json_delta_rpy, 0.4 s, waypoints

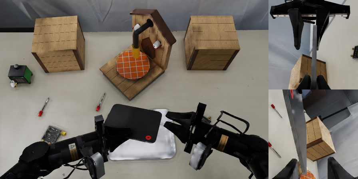R 203 -90 257, 42 89 -15, 49 -9 87, 29. L 165 30 263, 33 -93 -18, -43 2 -90, 4. Camera 4 6 852, 45 0 -89, 0 -100 -1

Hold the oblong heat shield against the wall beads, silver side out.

{"right": {"position": {"x": -6.4, "y": 1.2, "z": -8.3}, "rotation": {"roll": -3.6, "pitch": -4.1, "yaw": 1.7}, "grip": 0.31}, "left": {"position": {"x": -0.1, "y": 0.0, "z": 0.2}, "rotation": {"roll": 0.0, "pitch": 0.1, "yaw": 0.0}, "grip": 0.00}}
